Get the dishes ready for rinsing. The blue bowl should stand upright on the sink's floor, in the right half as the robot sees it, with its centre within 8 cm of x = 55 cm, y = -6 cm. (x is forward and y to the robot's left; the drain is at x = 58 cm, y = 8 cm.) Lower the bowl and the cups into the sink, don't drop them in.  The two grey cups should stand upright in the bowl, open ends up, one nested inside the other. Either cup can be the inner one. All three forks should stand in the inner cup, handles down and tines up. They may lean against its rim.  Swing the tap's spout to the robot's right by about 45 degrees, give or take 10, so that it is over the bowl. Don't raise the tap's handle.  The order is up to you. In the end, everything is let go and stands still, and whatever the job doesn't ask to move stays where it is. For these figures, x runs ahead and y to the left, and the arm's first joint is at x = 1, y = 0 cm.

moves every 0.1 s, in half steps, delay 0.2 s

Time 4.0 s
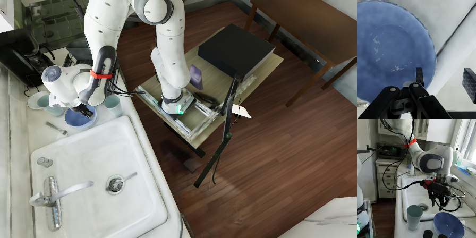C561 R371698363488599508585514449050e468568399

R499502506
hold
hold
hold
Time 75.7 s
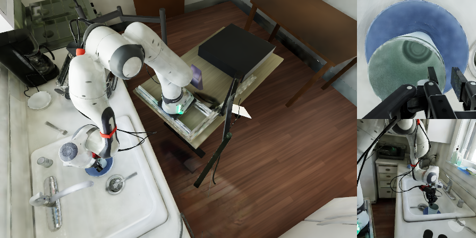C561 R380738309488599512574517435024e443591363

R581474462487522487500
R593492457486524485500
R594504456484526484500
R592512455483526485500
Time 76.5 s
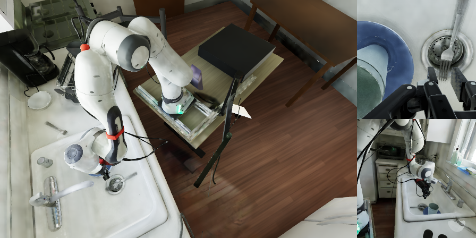C561 R400735296499600501559501420024e446588364

R502596478483522490500
R494606478483520490500
R492586479486516492500
R490582473490512494500
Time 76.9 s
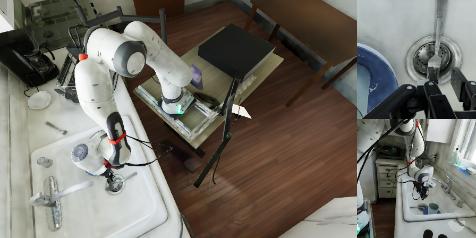C561 R403746295504600494551493414024e442593361

R491574472490508497500
R492570470492506498500
R493566473492506498500
R493560477494504499500
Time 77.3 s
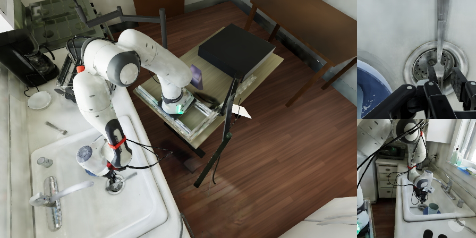C561 R403755294505600492548491413024e437600358

R493550477494504499500
R493544480496504500500
R492538482496504500500
R492536482495504501500
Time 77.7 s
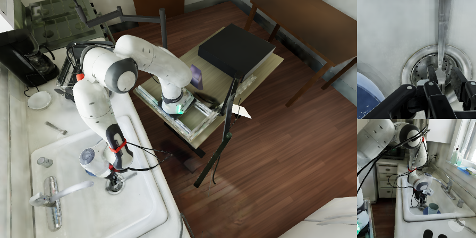C561 R404761293506599492548490413024e435605355

R491536483495504501500
R490538485495504501500
R489534487
R488528488
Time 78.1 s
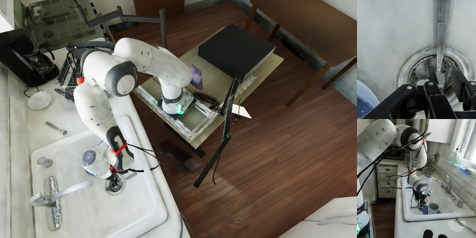C561 R404764292506599491548489413024e434607354

R488522488
R490518489
R489516491
R492516493
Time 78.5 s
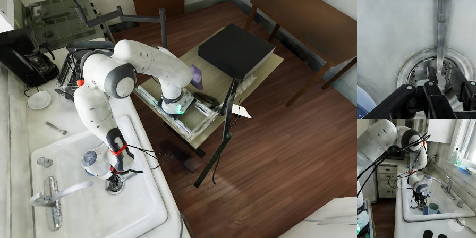C561 R404766291506599491547489413024e433609353

R493514496
R496508500
R496502500
hold
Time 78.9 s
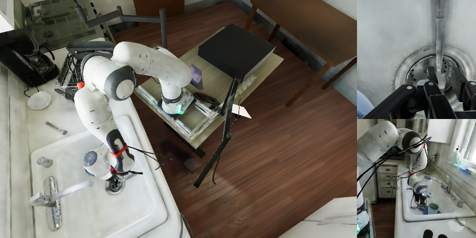C561 R403768290506599489545488412024e432610353

R499496502
R501496503
R502496504
R502496504
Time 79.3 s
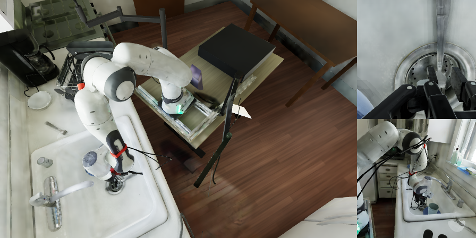C561 R403768290506599489546488412024e432611352

R502496504
R502496504
R502496504
R502496504
R502496504
R502496504
R502496504
R502496504
R502498504
R502498504
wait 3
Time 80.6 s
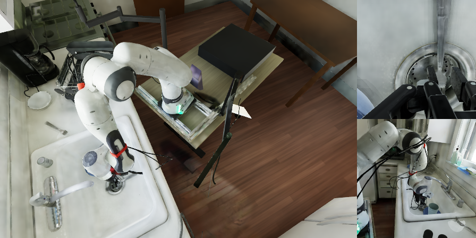C561 R403768290506599489546488412024e433611352

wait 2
R502514497
R503526495
R502534492
R502536492
R500538488
R495538485
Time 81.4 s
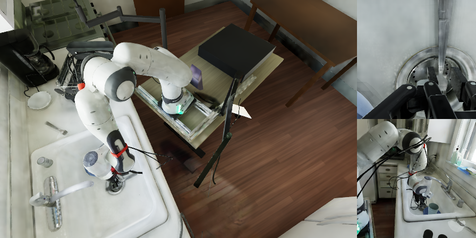C561 R404769291506599490547488412024e433611352

R491538480
R490540478
R490542478
R490538478
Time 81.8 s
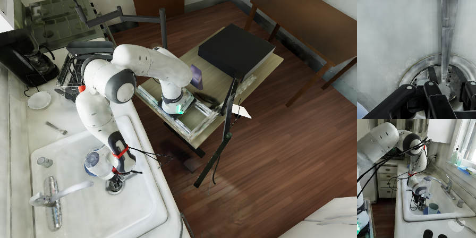C561 R405772292507599491547489412024e432613351

R489532479
R489526479
R489522479
R488520481
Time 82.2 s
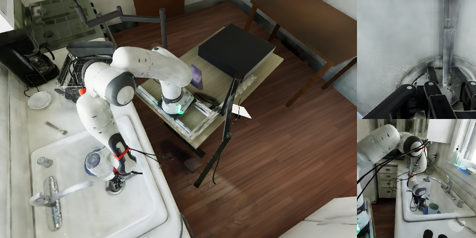C561 R405774291507599491547489412024e432615350

R491518483
R494514490
R499510495
R501504498
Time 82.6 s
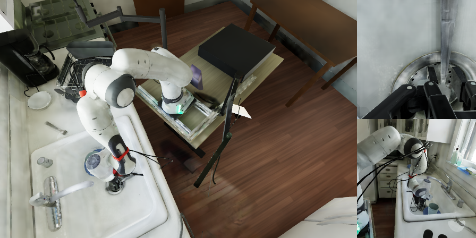C561 R404776289506599489547488412024e431617349

hold
R502496501
R502494501
R502494501
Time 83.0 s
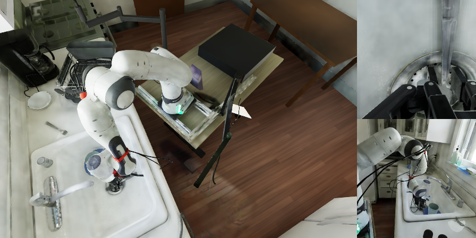C561 R403777289506599489546488412024e431619349

R502494501
R502494501
R502494501
R502494501
R502494501
R502494501
R502496504
R501498505
R503498507
R503498507
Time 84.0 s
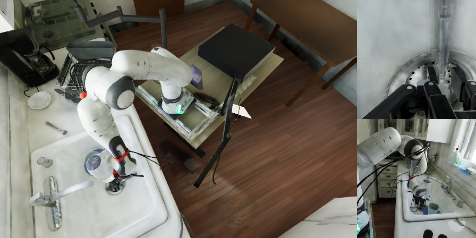C561 R403776288505599489546488412024e431618349

R503498507
R501498505
R501500505
R501500505
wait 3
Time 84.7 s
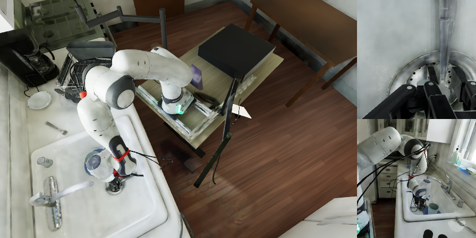C561 R404776289505599489546488412024e431618349

hold
R500502500501500498476
R501502498501500498476
R501502498500500500479
R499500497500500500488
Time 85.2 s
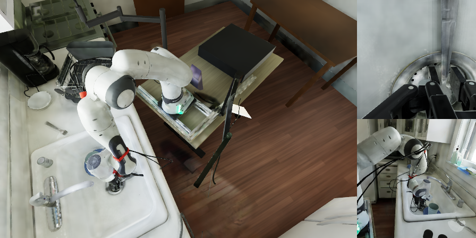C561 R404776289506599489546488412012e431618349

R499500497500500500491
R499500497500500500491
R499500497500500500491
hold
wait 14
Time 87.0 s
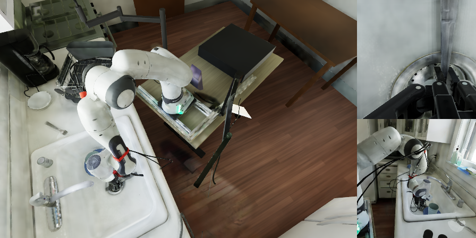C561 R404776289506599489546488412009e431618349

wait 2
R501478503
R499456506
R498412522500508500491
R499374541502514501491
R504350568502528504491
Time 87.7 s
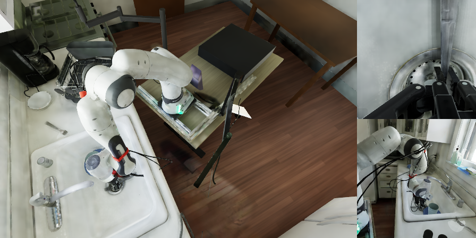C561 R403773288505599489546488412009e433614351

R510338589504536505491
R514378583502530504491
R517380589504532505491
R516380594504536505491
